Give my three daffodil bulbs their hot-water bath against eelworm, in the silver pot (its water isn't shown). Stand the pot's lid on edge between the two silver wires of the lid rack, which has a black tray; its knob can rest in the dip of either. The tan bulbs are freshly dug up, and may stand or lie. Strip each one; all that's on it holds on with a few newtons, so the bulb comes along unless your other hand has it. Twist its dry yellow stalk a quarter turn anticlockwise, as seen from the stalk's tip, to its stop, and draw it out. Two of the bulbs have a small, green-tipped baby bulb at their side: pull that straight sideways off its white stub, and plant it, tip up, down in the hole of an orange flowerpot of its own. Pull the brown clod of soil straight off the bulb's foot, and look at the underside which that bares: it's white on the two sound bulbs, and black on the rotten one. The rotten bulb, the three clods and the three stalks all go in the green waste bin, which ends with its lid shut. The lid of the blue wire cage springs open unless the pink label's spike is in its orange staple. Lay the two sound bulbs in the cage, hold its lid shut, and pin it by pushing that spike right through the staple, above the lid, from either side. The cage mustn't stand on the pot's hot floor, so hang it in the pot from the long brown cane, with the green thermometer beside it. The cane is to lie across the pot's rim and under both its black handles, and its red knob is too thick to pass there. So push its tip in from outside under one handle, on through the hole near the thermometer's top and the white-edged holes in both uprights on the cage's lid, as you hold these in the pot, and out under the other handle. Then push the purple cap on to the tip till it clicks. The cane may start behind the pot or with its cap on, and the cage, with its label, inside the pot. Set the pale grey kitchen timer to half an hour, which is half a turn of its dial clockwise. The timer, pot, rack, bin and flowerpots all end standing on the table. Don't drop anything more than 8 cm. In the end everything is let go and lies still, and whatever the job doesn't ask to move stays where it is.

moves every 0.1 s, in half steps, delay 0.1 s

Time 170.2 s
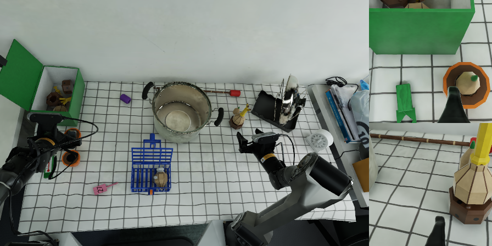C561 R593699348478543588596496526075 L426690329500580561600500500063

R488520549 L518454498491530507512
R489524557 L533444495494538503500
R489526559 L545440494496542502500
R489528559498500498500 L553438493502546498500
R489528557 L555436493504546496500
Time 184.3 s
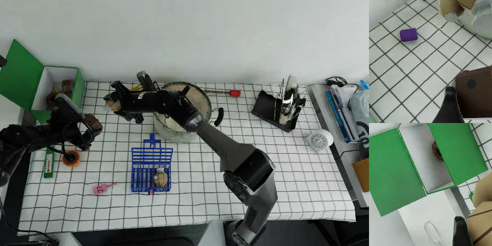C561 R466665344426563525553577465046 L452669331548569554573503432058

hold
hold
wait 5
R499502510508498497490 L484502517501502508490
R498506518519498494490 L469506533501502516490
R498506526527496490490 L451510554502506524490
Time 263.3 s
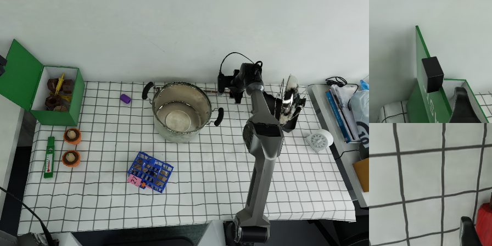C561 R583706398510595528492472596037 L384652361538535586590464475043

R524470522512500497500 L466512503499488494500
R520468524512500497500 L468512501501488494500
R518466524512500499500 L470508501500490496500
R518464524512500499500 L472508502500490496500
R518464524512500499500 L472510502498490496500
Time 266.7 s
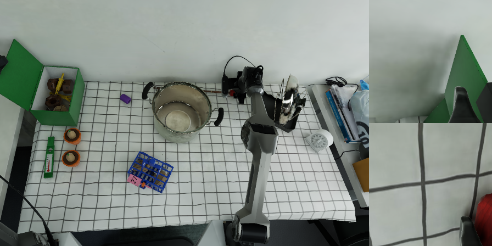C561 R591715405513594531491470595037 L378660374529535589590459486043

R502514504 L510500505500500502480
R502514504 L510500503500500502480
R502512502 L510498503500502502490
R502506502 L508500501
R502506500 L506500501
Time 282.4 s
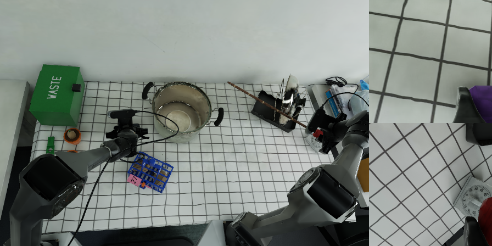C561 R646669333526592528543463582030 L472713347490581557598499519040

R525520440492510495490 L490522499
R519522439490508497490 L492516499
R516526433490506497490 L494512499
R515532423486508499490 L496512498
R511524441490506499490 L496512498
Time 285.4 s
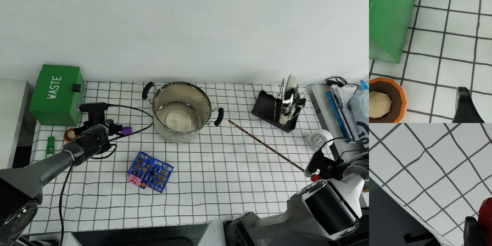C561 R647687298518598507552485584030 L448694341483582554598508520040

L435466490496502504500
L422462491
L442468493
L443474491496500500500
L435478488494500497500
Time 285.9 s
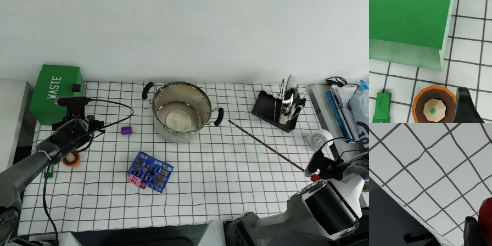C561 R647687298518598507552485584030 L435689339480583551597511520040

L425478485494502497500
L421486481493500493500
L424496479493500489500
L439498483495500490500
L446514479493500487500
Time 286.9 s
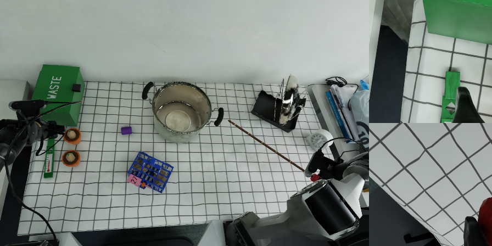C561 R647687298518598507552485584030 L410693330488592538598504520040

L485538485493500491500
L491526491495500493500
L492522495
L496518496496502498500
L496518496
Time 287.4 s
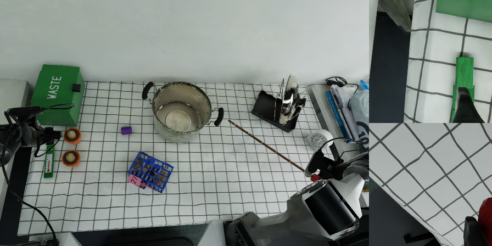C561 R647687298518598507552485584030 L407700327493594532598501519040

L496518496496502498500
L497518494
L499518494496500496500
L498514496
L498508500
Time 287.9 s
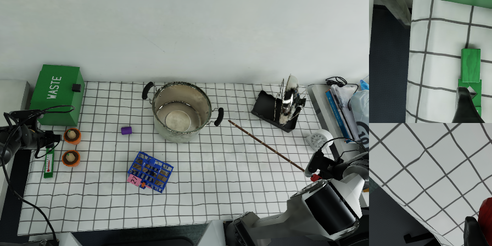C561 R647687298518598507552485584030 L407703325494595529598501518040

L500504502
L500502502
hold
hold
R497502506500498500490 L499512506
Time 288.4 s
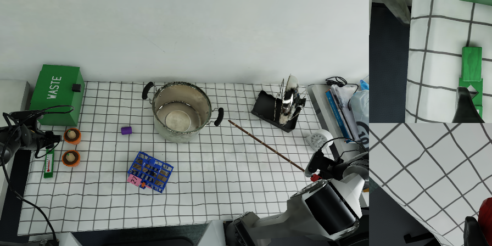C561 R647687298518598507552485584030 L407703325495596529598500518040

R497502512500496500490 L497522512
R496504522500494500490 L496538518
R496508528500492500490 L496550522
R495508536502490500490 L496550522
R494508540502490500490 L496544522
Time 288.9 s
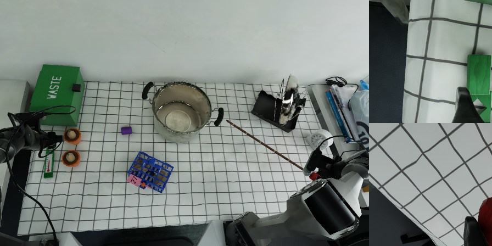C561 R646687301518598507550484585030 L406710327495596529598500519040

R494506544502490500490 L498532518
R492504547502488500490 L499524516
R492502549502488498490 L501514514
R492502549502490500490 L501510514
R492502547502490500490 L501502512
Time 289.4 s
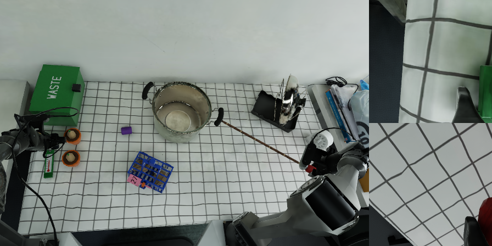C561 R644687309519598510541483589030 L405718329495596528598500519040

R492504547502490500490 L501498510
R493504539502492500490 L501500508
R495504536502494500490 L501500508
R498504524 L501500508502502500460
R499504516 L501500506500502500460
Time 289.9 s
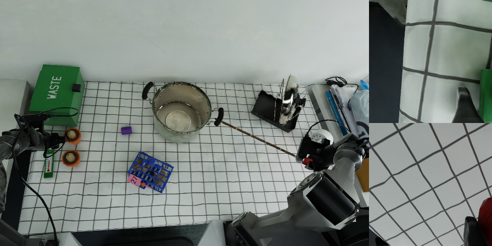C561 R642687315519598512536482592030 L405718330495596529598500519033

R501504512 L504500504500502500475
R501504510 L502500502500500500480
R501504510 L502500502500500500480
R499504510 L502500500500500500480
R499504508 L502490500
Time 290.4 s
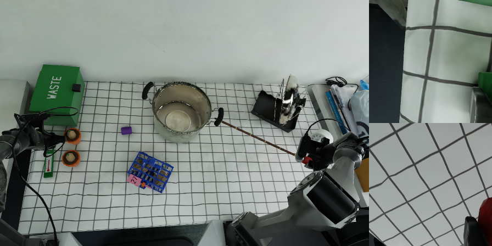C561 R642688316519598512536482592030 L405718330495595529598500518020

R499502506 L500482498
L503464492498498500490
L505448488498494498490
L504436482498482500490
L504434478496472500490
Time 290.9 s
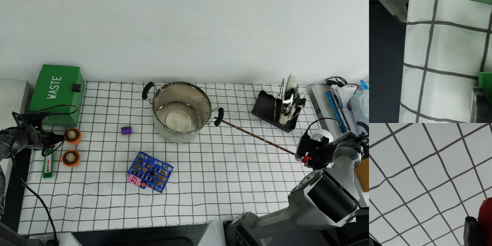C561 R642688317519598512536482592030 L406713329495596527597499522020

L502440472500462504490
L499444468503458506490
L502454456507456507490
L505468440507454507490
L511486423504456504490
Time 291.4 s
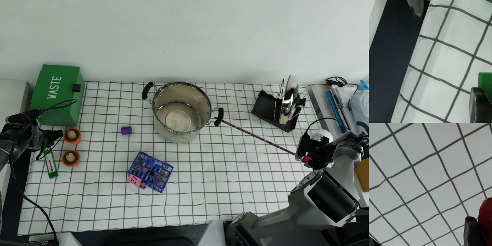C561 R642688317519598512536482592030 L408704323486596526589500546020

L512496413502458502490
L508500426500466502490
L508506426500468502490
L509510422498468502490
L509512418498470500490
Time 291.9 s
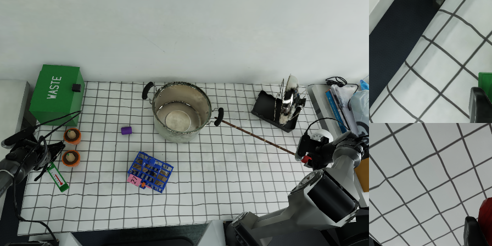C561 R642688317519598512536482592030 L412704308479595522574501567020

L511514417498468502490
L516516415498466502490
L513514425498468502490
L514514433500470502490
L518514437504470502490
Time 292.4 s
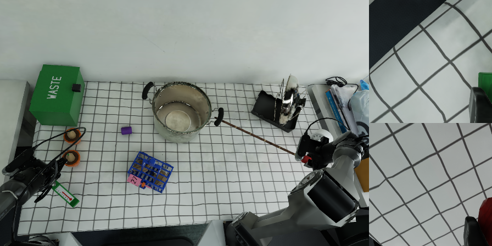C561 R642688317519598512536482592030 L417708292476596515558502582020

L516516451506476505490
L509516467506482505490
L502518482504490504490
L497524490502494502490
L497526494
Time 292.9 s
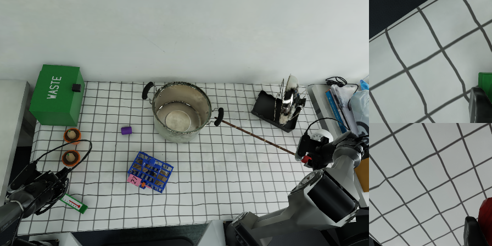C561 R642688317519598512536482592030 L421712285473595513546500589020

L496524496
L494518495
L495516493
L495514493
L495512493
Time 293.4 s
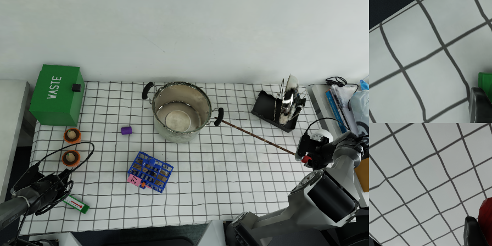C561 R642688317519598512536482592030 L421716285474596514545499589020

L495508493
L495504493
L495502493500502502517
L495502493500502504517
L495502492498502504513
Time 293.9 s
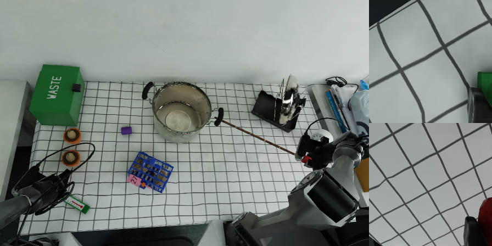C561 R642688317519598512536482592030 L421717285474595514545499589034

L495500493
L496500496
L496500496
L494498495496500498500
L494496495495500493500
L496490498493500487500
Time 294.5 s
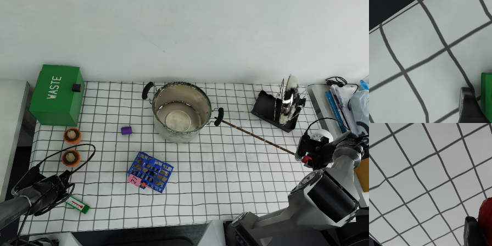C561 R642688317519598512536482592030 L420717284473596513547501589035

L500484502494498481500
L503480508492498477500
L505480510492498473500
L505484510491498471500
L505486510489498469500
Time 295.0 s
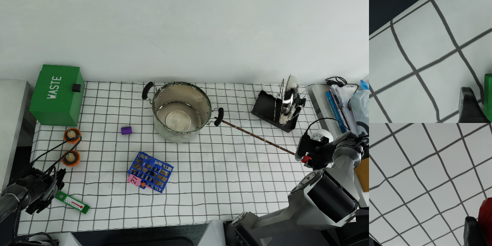C561 R642688317519598512536482592030 L419715283486599504546503589035

L505490510487500465500
L505494508485500463500
L505494507483500460500
L505492508484500458500
L505492510484500456500
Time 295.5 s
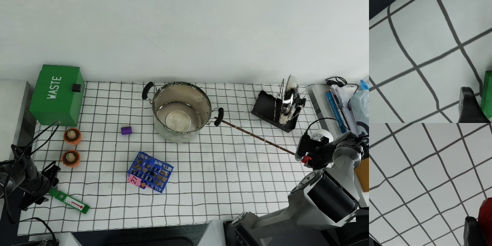C561 R642688317519598512536482592030 L419714283512599490546503589035

L505492510484500456500
L503492510484500456500
L503490510484498458500
L503490512487498465500
L501490512492498471500
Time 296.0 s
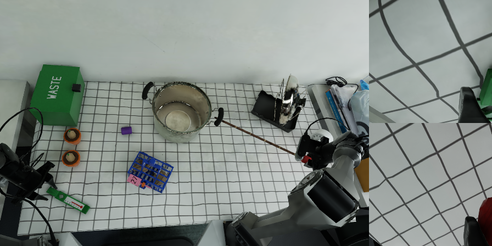C561 R642688317519598512536482592030 L419713283537590477547503588035

L501492512498498482500
L501494510501498490500
L501496510503498494500
L501496512504496496500
L501496512504496496500
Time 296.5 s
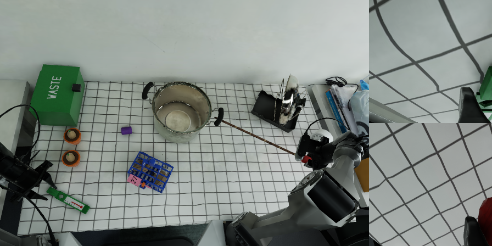C561 R642688317519598512536482592030 L420713283545585473547503588035

L501494512
L499496510
L499498506
hold
hold
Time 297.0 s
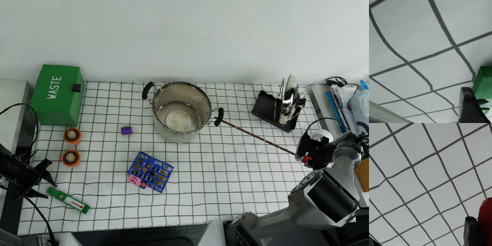C561 R642688317519598512536482592030 L420712284546585476546501589035

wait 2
L500504500
L500508500
L500514502500496500500
L500520502500494502500
L500522502502494502500
L500520500
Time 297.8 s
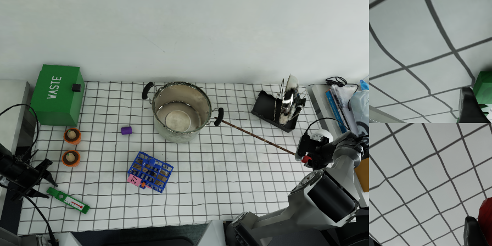C561 R642688317519598512536482592030 L420714285547585476544500590035

L500514498
L500508498
L500506496
L500506496
L500506496500498502464
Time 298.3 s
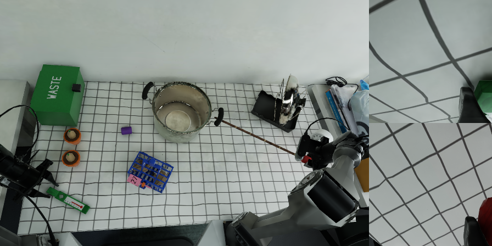C561 R642688317519598512536482592030 L420715285548585477543500590035

L500504498500498502464
L500504500500498502479
L500504500500500502481
L500502500500500502481
L500502500500500500481
L500486500
L500472498
L499450508510504503490
L501428514518508502490
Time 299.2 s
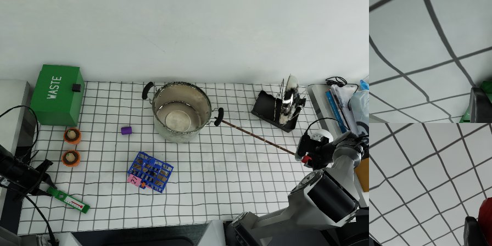C561 R642688317519598512536482592030 L420714285547585478543500590019

L506420525528516502490
L507420535534522503490
L510424545538528503490
L516426552540530504490
L521426556540532504490
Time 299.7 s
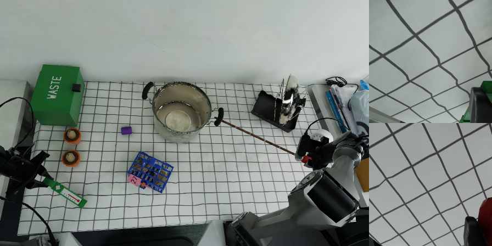C561 R642688317519598512536482592030 L420701292542591493554482582019

L523428558538534505490
L529428559538536505490
L533428559536538505490
L539426560536538505490
L541426560536538503490
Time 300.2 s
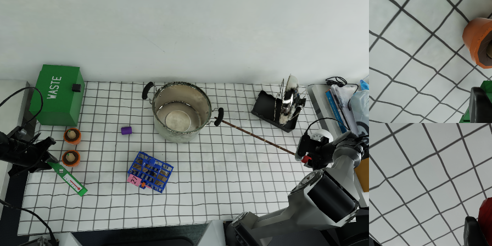C561 R642688317519598512536482592030 L424692303538592506570467564019

L547426558536540503490
L551424557536540503490
L555422555536540503490
L559422555536540501490
L564422554536540501490
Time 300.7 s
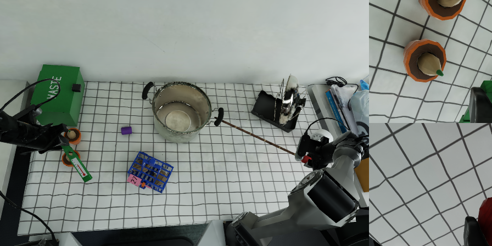C561 R642688317519598512536482592030 L433680317539590518584457532019

L568422552536540501490
L572424549536540499490
L576426547534540499490
L580430545534540497490
L582430545534540497490
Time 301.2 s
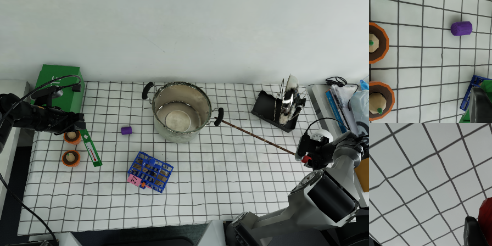C561 R642688317519598512536482592030 L447668327545585526588453499019

L581434541532540497490
L579436537530538497490
L562448526524528496490
L562450522524528496490
L568448524526530496490
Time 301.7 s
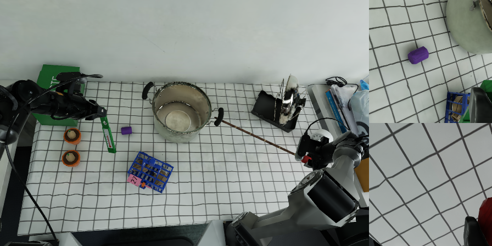C561 R642688317519598512536482592030 L461660335554579529584454471019

L562452522524526496490
L567450520525528494490
L572448520527530494490
L565454516523526494490
L569454516525528494490
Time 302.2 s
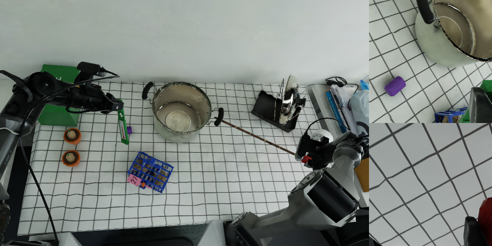C561 R642688317519598512536482592030 L474654340561574529575457450020

L575452517527530492490
L565456514525526494490
L571458512525528492490
L577458515527530492490
L569462512525526492490
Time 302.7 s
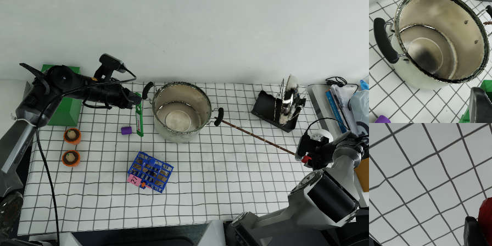C561 R642688317519598512536482592030 L486650344568568527564462433020

L573466512525526492490
L579466515527530492490
L567468512525526492490
L571474510525526492490
L577480513527528490490
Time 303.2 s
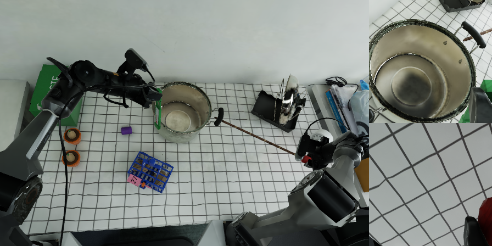C561 R642688317519598512536482592030 L501648348575562523550470418020

L569480512525526492490
L571490514527526492490
L573496516529526492490
L569496516527524492490
L569506516527524492490
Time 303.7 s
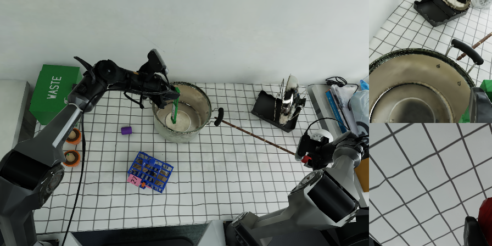C561 R642688317519598512536482592030 L515651353581556519534482408020

L567514518527524492490
L567520520529524494490
L561526517527522494490
L553524513524520496490
L543518510522516496490
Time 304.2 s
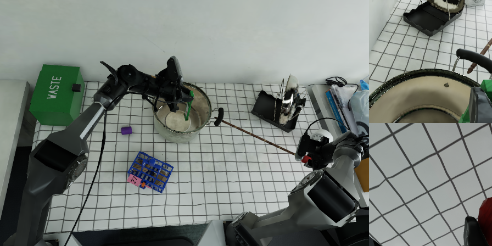C561 R642688317519598512536482592030 L528661359584552514520495402020

L536510507518514496490
L530498503516510495490
L524492500512510495490
L520488498512508497490
L518486498510508497490
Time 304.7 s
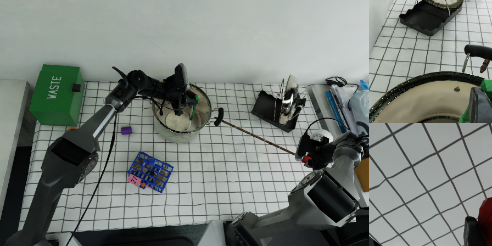C561 R642688317519598512536482592030 L534669361585551513513503401020

L516486495510508497490
L516486495510508497490
L514488495510508497490
L514486495508506497490
L512480495508506497490
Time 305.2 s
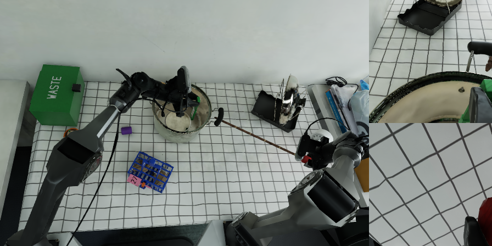C561 R642688317519598512536482592030 L536672362585551512511506401020

L510474495507504495490
L509470493507504495490
L509470493506504497490
L507472493504504496490
L507472493504504496490
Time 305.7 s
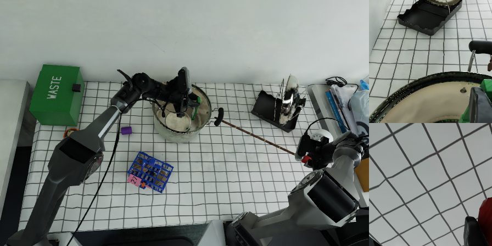C561 R642688317519598512536482592030 L537672362586550512510508401020

L505478492504504496490
L503484492
L503486492
L501490494
L500490496
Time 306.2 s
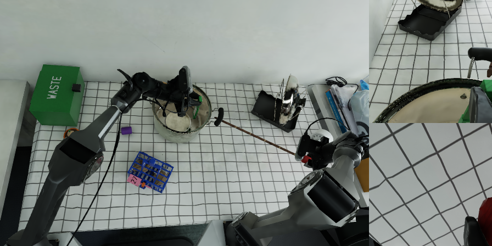C561 R642688317519598512536482592030 L537671362586549513509509401020

L500492498
hold
hold
hold
R499498494500502502490 L500508500
R497496490 L500516498500500502490
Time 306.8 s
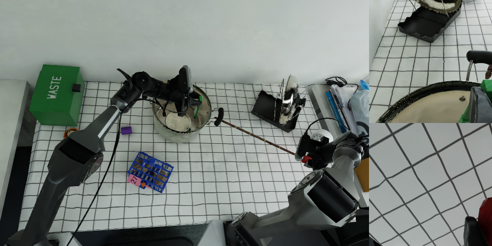C561 R642688317519598512536482592030 L537670362587548512509509401020

R491492487502504502490 L500532496502502504490
R487488483 L503544494
R487486489 L502544496502502504490
R486488499502500502490 L500538500
R485490511500496502490 L500524504
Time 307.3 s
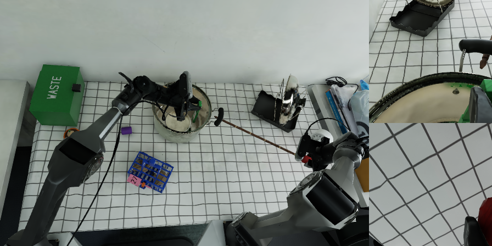C561 R642687316519597513537481591030 L538676360586550510505510401020

R482490519500494502490 L499514506
R483492529502492502490 L499508508
R483494533502492502490 L499508506
R483498535500492502490 L499508506
R481500534500492502490 L497508506
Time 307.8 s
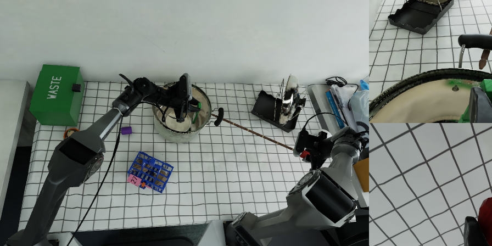C561 R639685322519597515532479592030 L538677360586550510505510401020

R481502530500492502490 L498508504
R482502524500494502490 L500506504
R478502518
R477504514500498502490
R483502507
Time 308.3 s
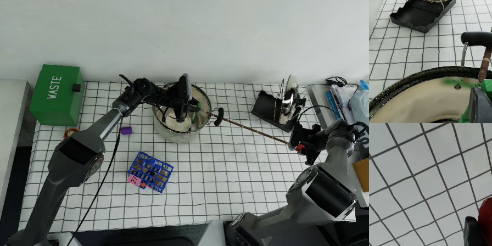C561 R636686328518597517527479594030 L538677360586550511506510401020

R484504503
R482506498
R480508498500502500490
R480506498
R484502501 L498504500
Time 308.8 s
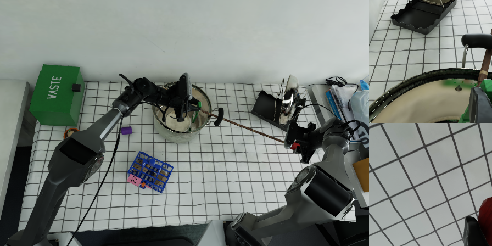C561 R632687329516597516528480594030 L538677360586550511506511401020

R490498501 L498504500
R496496498 L498504500
R500494496 L498504500
R500494496 L498504500
R500494496
R500494496
R500496496
